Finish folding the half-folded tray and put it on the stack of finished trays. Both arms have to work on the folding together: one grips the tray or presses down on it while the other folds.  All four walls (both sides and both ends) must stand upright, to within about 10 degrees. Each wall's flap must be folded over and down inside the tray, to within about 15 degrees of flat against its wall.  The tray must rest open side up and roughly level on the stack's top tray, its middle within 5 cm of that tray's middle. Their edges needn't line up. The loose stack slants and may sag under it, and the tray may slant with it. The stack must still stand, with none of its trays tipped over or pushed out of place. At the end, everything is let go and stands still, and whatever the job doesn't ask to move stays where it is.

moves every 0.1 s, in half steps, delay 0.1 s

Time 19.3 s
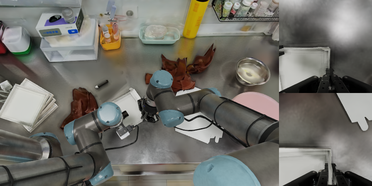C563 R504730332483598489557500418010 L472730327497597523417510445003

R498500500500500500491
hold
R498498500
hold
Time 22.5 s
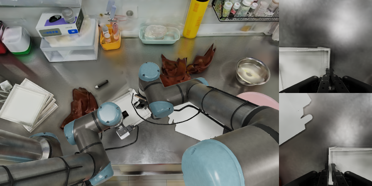C563 R507731348500600500418500443009 L472730327497597523417510445003

R502498498500500500492
R502498498500500500495
hold
hold
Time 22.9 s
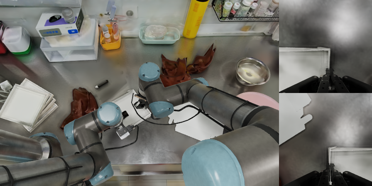C563 R507731348500600500418500443004 L472730327497597523417510445003

hold
R502488498 L500488500
R500478498 L500478500
R500446500 L500446500
R500416500 L500416500
R491378502 L494380501
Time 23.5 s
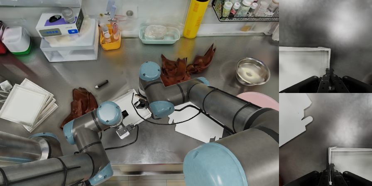C563 R507728348500600500418500443004 L472727327497597523417510445003

R483350503 L485350501
R442356507502498500496 L445358501504498501497
R401370506504496501496 L404372499506496501497
R360406508506494501496 L365410499506494501497
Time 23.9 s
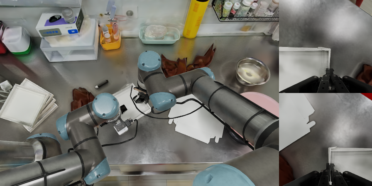C563 R505713348500600500418500443004 L470712328497597523417510445003

R331438509508492502496 L337444498508492502497
R314466509508492502496 L321470498508492502497
R304484509508492502496 L313488497508492502497
R300492508508492500496 L309498498508492502497
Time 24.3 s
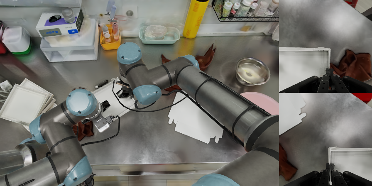C563 R489704349500600502419501441004 L455703328496597525419512443003

R298498508508492500496 L307502498507492504497
R298500508508490500496 L307504496507492504497
R298500508510490502496 L307504496508490502497
R298500508510490502496 L307504496508490502497
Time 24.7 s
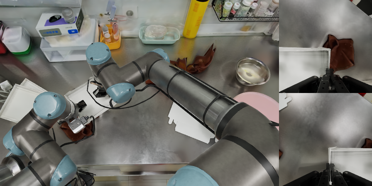C563 R463703351499600506421503438004 L429703328494596529421513441003

R296500508510492502496 L307504496508490502497
R296502508508492502496 L305504495510492502497
R296502508508492502496 L305506495508492502497
R296504508508492502496 L305508497508492502497
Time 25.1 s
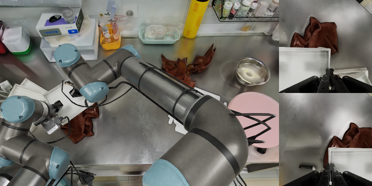C563 R442702352498600509424505436004 L409703328493595531423515438003

R296506508508492502496 L305510497508494502497
R298510508508494502496 L304512499508494502497
R299512506506494501496 L304514499506494501497
R313514505506494501496 L319516498506496501497
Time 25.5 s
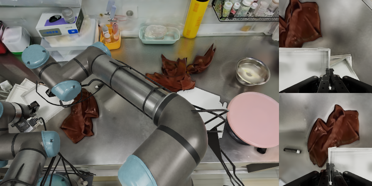C563 R414703353497599513426506433004 L383704328491593535425517436003

R330516504504496501496 L333516497504496501497
R365514501 L368514498
R398514500 L398512498
R435510499 L435510499
